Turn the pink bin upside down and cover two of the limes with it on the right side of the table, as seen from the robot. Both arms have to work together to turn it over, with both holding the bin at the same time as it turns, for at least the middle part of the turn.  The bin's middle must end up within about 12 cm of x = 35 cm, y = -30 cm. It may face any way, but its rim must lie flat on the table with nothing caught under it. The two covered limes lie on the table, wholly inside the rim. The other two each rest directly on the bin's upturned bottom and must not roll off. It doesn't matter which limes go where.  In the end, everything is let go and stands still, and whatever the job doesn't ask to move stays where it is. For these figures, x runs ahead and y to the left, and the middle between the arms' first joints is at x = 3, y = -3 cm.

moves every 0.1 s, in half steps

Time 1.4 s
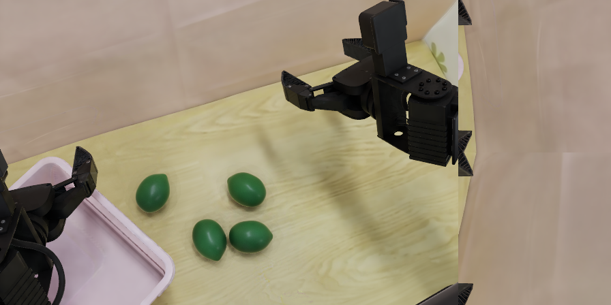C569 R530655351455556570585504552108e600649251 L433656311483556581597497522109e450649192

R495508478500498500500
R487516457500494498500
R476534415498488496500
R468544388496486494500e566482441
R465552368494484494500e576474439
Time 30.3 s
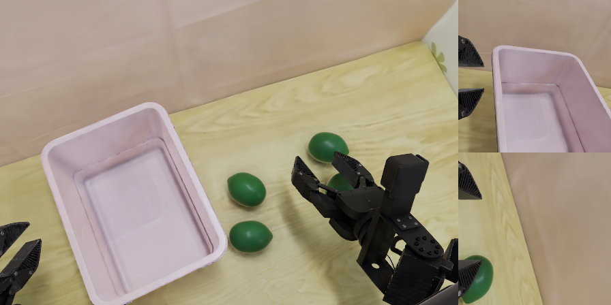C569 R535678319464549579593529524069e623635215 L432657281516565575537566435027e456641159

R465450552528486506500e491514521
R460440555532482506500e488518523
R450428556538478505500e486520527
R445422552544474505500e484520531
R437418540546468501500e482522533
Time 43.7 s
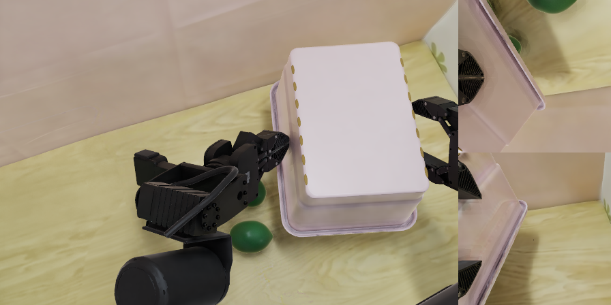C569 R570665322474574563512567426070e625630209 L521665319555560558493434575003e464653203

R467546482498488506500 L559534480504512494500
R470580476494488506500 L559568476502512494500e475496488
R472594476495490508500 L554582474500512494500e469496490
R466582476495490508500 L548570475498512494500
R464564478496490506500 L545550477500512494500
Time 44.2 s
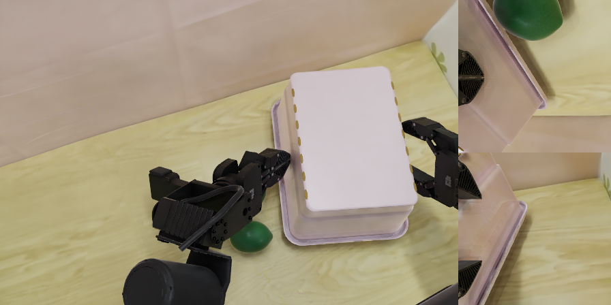C569 R572682322474574562512566426070e626628206 L523682319556560557494434575003e460652201

R463540484498490506500 L539528481502510494500
R467528484496490506500 L535518482502510494500e482496505
R475518486496492506500e513492507 L527508484502508494500e476494506
R479516485496490506500e516488505 L515510483500508498500
R489516485496492506500 L507510482498508498500
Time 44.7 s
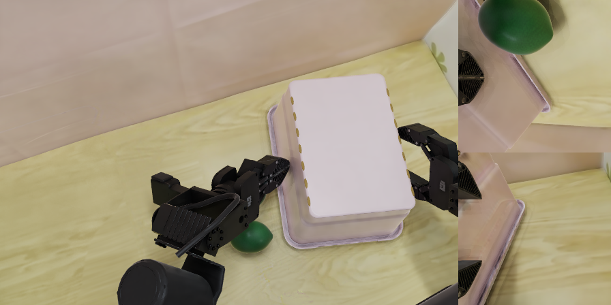C569 R572688322472573562512567427070e627628207 L523688318558558557494433574003e455651201

R499516486496494504500 L499510484498506498500
R511510487 L491504489
R522502495 L479498491
R520500499 L484498495
R508500497 L494498498
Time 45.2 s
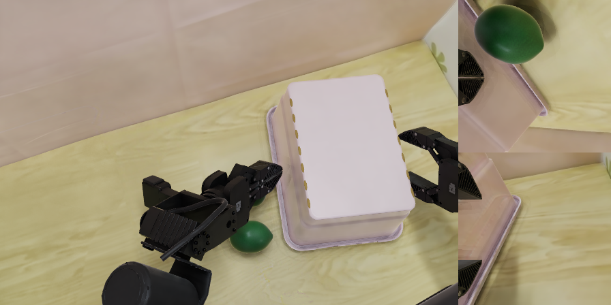C569 R575690321469574560513566426069e629625207 L520689315560558555495434575003e452650199

R500502496500498500514 L504500498
R498502496 L504500498
R500502496500500500496 L504500498
R500502496498500500490 L504500498
R498502498500500500490
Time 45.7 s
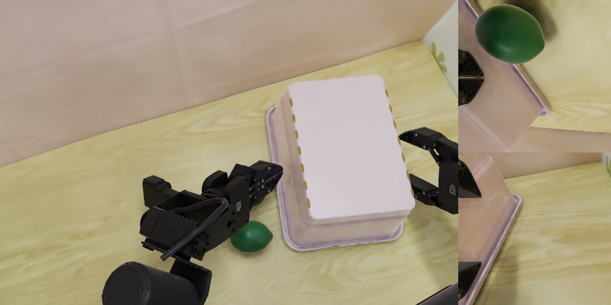C569 R575690321469574560514566426071e630625206 L520689315560558555496434575003e452650199

R498500500
hold
hold
hold
R502486500 L492478499
R504472502 L482456497
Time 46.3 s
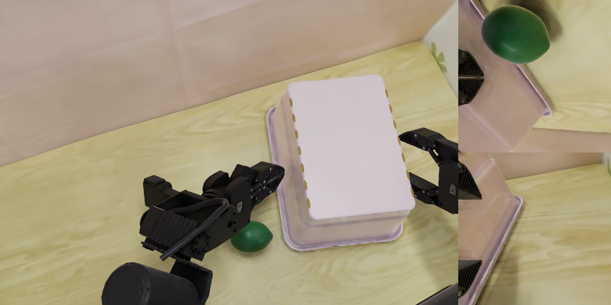C569 R575688320468574560514566426069e630624206 L520686314561558554496434575003e451650200

R508448505 L468440496506508504540
R510432505 L459436493511516507540
R511432507 L466458498517526517540
R509444507 L478480501524534524540
R506462506 L484496501522538527540
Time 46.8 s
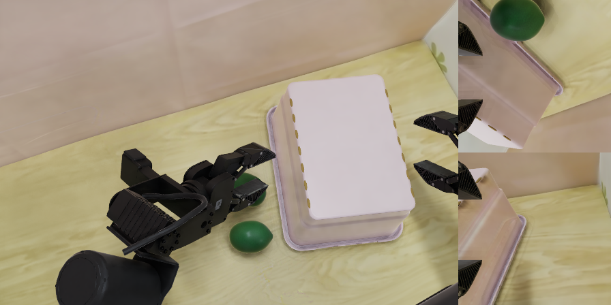C569 R577675321468574560513566426069e632622206 L515677312565559547521426564059e441645203

R504474504 L482498501522538527540
R502488502 L482496503524538526535
R502496502 L482498501524536524522
L482498501522536525511
L482500501522538527500
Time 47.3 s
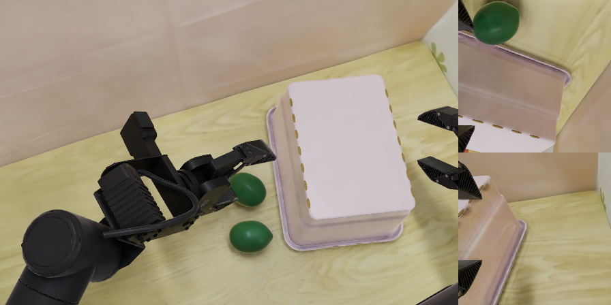C569 R577672322468573560513566426069e632622206 L513677310566566536555425536101e432637214

L484498503522538527500
L484500501522538527500
Re492508497 L484500501524538524500
Re490508497 L486498501524538524500
L486500501522538525500
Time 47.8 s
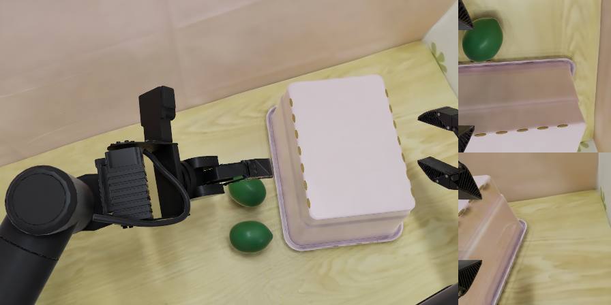C569 R577672322468573560513566426069e631622205 L510678308561574528577437498102e428630225

L486500501522538525500
L484502501522538527500
L486500499522540525500
L488500499522540525500
L488502499524538524500
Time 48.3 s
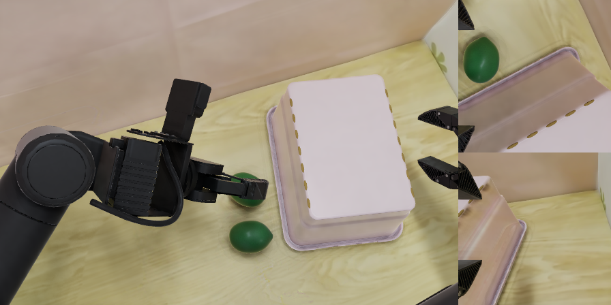C569 R577672322468573560514566426069e631622205 L506680307552582522582460459102e427623234

L492502497524538524500
L492504495522538525500
L494502496517534521500e482456523
L494500498515528517500e479452519
L488500501511518513500
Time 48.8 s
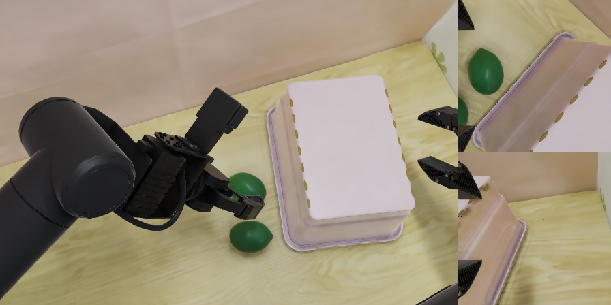C569 R577672322468573560514566426069e631622205 L504681306543587522571482432102e425616238

L494500498507512508500
L496500502502506502500
hold
L498498504
L498498502
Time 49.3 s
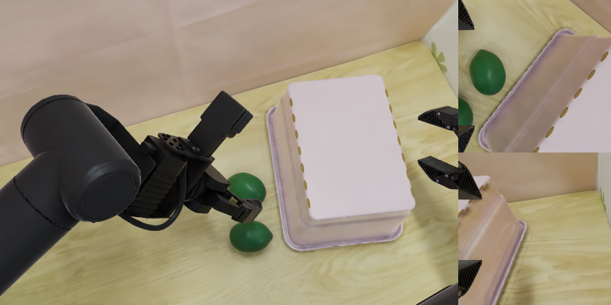C569 R577672322468573560514566426069e631622205 L504681305543588522569484429102e424614239

L498498502
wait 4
L506520504
L511542507502498502500
L520572507
L527590508
L526582504
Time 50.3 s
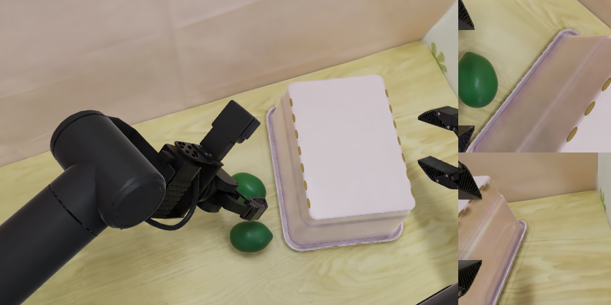C569 R577672322468573560514566426069e631622205 L507695309541588524570487430102e428618240

L522566501
L516542501
L512530499
L506514500498500500460
L504506496498500500460
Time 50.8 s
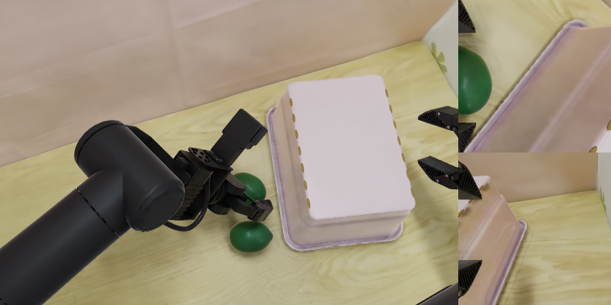C569 R577672322468573560514566426069e631622205 L510702310541588524570486430089e432621241

L502502496498500500460
L502502496500500500460
L502502498500500500467
L502502498500500500467
L502502498500500500467
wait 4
L500482498
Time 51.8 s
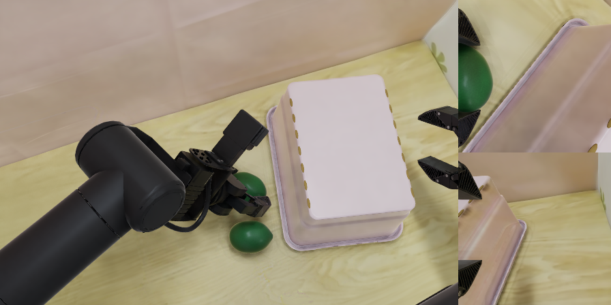C569 R577672322468573560514566426069e631622205 L510702310541588523570486430074e432621241

L500460498
L500412504502496498490
L499374510504494498490
L499352514506494496490
L499350514506496496490
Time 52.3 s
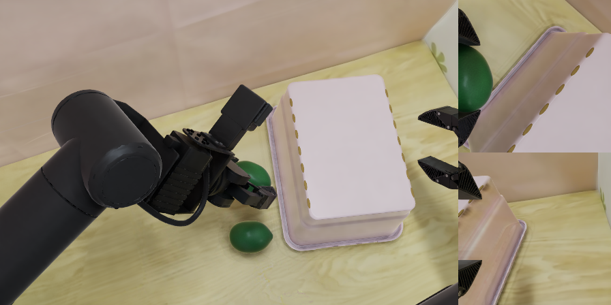C569 R577672322468573560514566426069e631622205 L510678308541588524572484432074e431617243

L535372510506494498490
L571394505506492498490
L610444493502494496490e535470550
L624482494504492496490e547482547
L617502484
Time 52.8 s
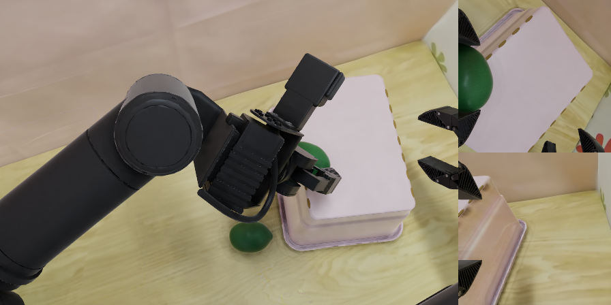C569 R577672322468573560514566426069e631622205 L530661309542586530577485437074e438612252

L609500481500498498490
L579512489500496498490
L555528490500496498490
L526530498
L510524497e496496500
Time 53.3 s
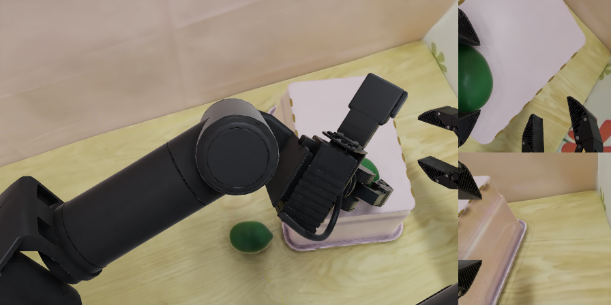C569 R577672322468573560514566426069e631622205 L548665305542585532578484439074e450617256

L500514502e488488503
L494508504
L494504502502498502528
L494504502502498502528
L496504500500500500525
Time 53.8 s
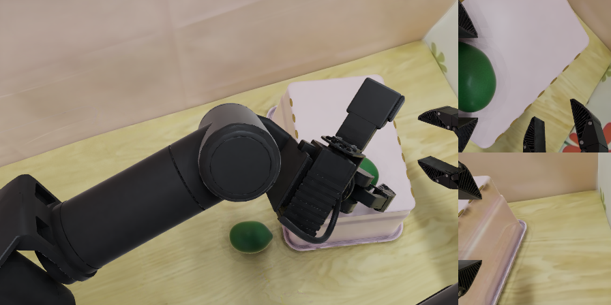C569 R577672322468573560514566426069e631622205 L548667306542585532578484440094e449616256

L500498502500500498512
hold
hold
hold
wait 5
L496478494
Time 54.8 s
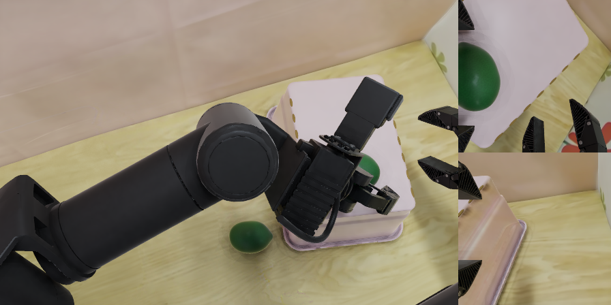C569 R577672322468573560514566426069e631622205 L548667305542585532578484440102e448615256

L489458491
L483414489500502500500
L479384487e474428524
L459404489502512502483
L439442486502522504483
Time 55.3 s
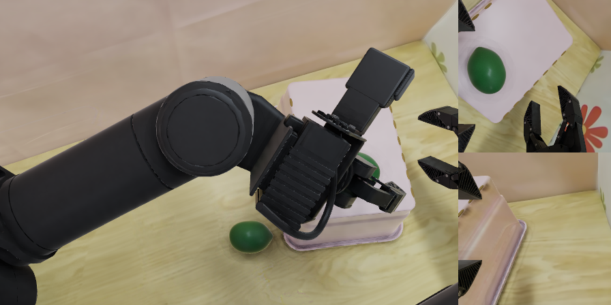C569 R577672322468573560514566426069e631622205 L543648301544585529575482437099e443605259

L412508476500536504486
L400550471498544504494
L396580469496542504500e454540447
L406582468496542502500e442522442
L405594464496542504500
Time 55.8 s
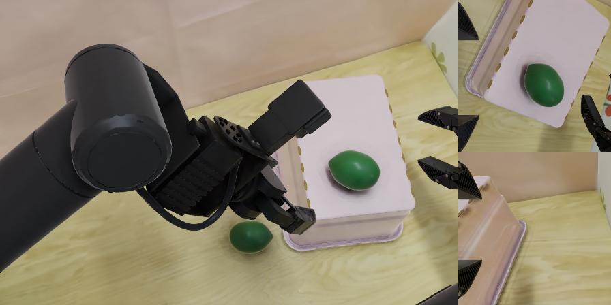C569 R577672322468573560514566426069e631622205 L521659295549586512550484415085e430607249

L395612459496544506500e413466430
L399616457494544506500e421460435
L405610454494542506500e438466444
L431582461494530506500e461480463
L462548474496512506500
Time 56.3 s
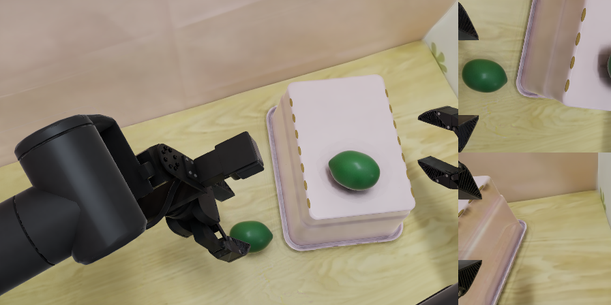C569 R577672322468573560514566426069e631622205 L504680288548588497526482405085e417602238

L490514495
L494506498
hold
hold
L504522500
L512544499
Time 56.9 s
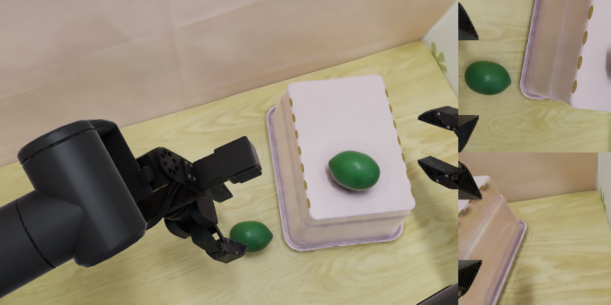C569 R577672322468573560514566426069e631622205 L503682289547588497525483405085e417602238

L524574492
L529590490
L527580488
L525564490
L518542495e518534495
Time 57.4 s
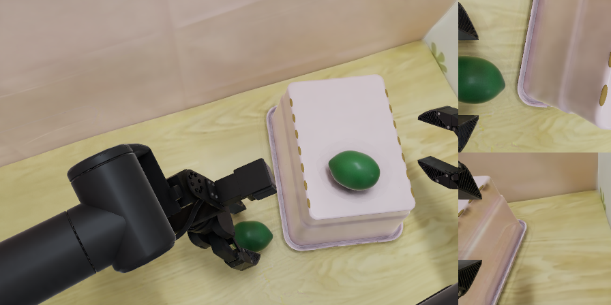C569 R577672322468573560514566426069e631622205 L510700288547588497525483405085e423612240

L512530493e512526493
L508514495498500498460
L504504500500500498460
L500502500500500500463
L500502498500500500481
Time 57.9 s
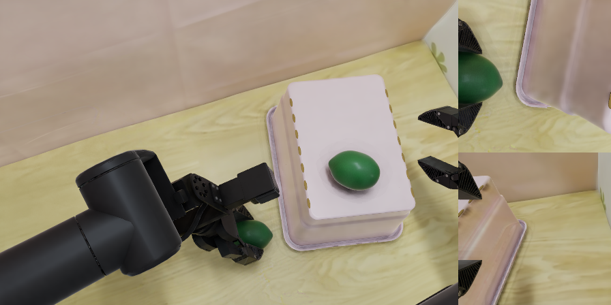C569 R577672322468573560514566426069e631622205 L511703287548588497525483405056e425614239

L500502498500500500485
L500502498500500500485
L500502498500500500485
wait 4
L500482500500494500490
L500460500500490500490
L502410504502480496490
L503374508502470496490
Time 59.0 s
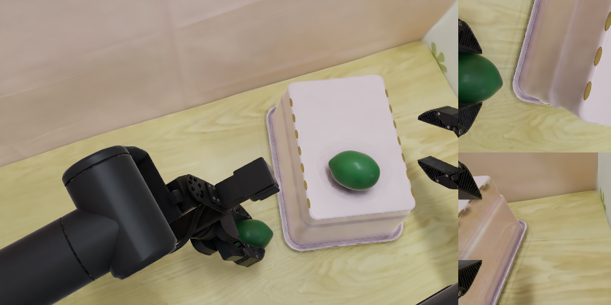C569 R577672322468573560514566426069e631622205 L511695286548588500533482407056e423614237

L503354512504466496490
L505350512506466496490e530546494
L527372540506462494490
L551394569505456490490
L567436602502452494490e535456574
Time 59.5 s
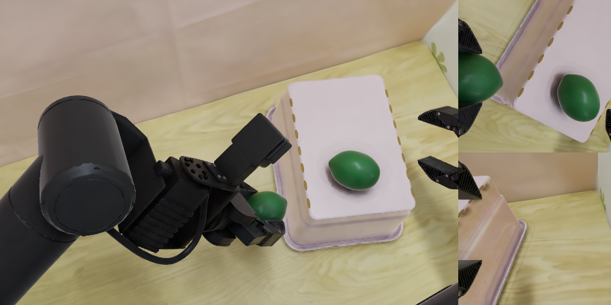C569 R577672322468573560514566426069e631622205 L516665293548586519562482423056e430619240

L585458631502448494490e548446587
L579486631500454500490
L576500613500462500490
L573496599500468498490
L566496588500472498490
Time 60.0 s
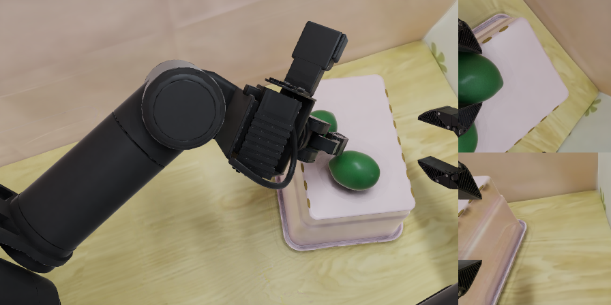C569 R577672322468573560514566426069e631622205 L536662323540585536585481451056e446613256

L546508565502476498490
L533522546502478498490e533496514
L515526521500486498490e510496505
L507520508500494500490
L500510504
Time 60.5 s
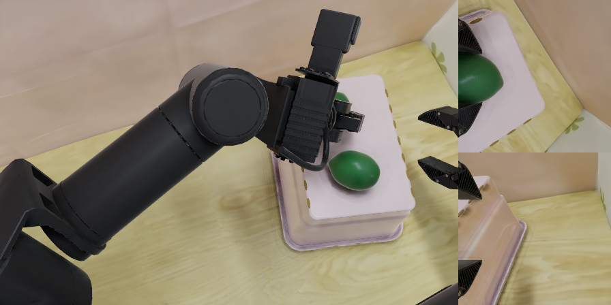C569 R577672322468573560514566426069e631622205 L541667331535584541591481463056e453613260

L500508502
L502502502500500498530
L502500500500500498530e494490504
L500500500500500500525e494490504
L500494502500500500510
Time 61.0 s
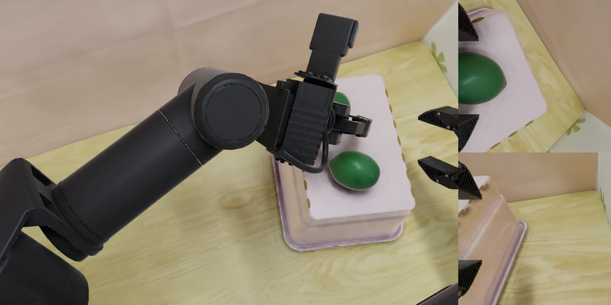C569 R577672322468573560514566426069e631622205 L541668330535584541591480463083e452613260

L502494502
L500496502
hold
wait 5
L498480496
L495460492
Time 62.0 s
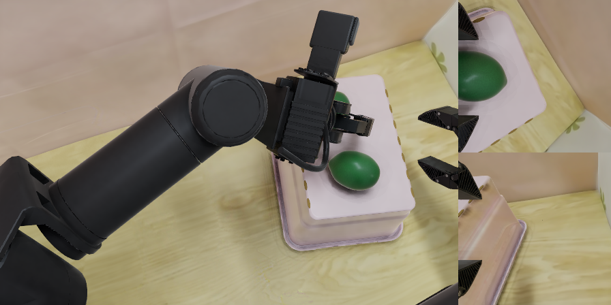C569 R577672322468573560514566426069e631622205 L541667330536584541591479463085e452612260

L489424489504500502500
L485398483
L491398489e477448514
L492412497e481444515
L492444501
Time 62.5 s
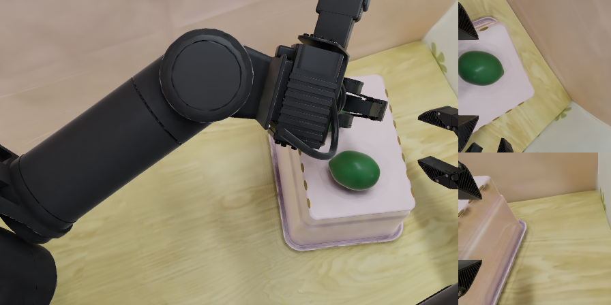C569 R577672322468573560514566426069e631622205 L539644326535584541591480463085e447603262

L494464500
L498484500
L498492502e494484502
Le494488502
hold
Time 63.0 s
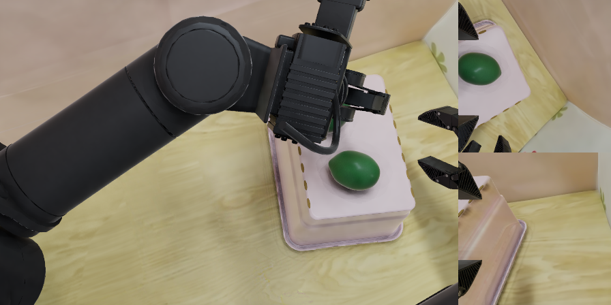C569 R577672322468573560514566426069e631622205 L539641327535584542591481463085e446599263

hold
hold
hold
hold
hold
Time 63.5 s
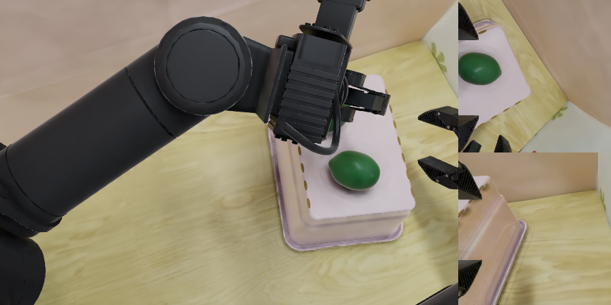C569 R577672322468573560514566426069e631622205 L539641326535584542591481463085e446599263

hold
hold
hold
hold
hold
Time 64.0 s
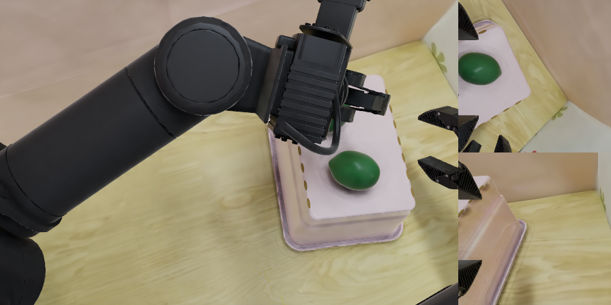C569 R577672322468573560514566426069e631622205 L539641326535584542591481463085e446599263

hold
hold
hold
hold
hold
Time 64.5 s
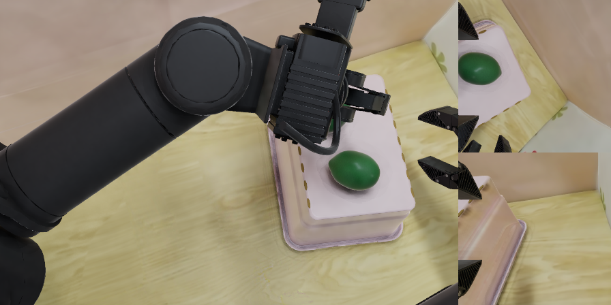C569 R577672322468573560514566426069e631622205 L539641326535584542591481463085e446599263

done
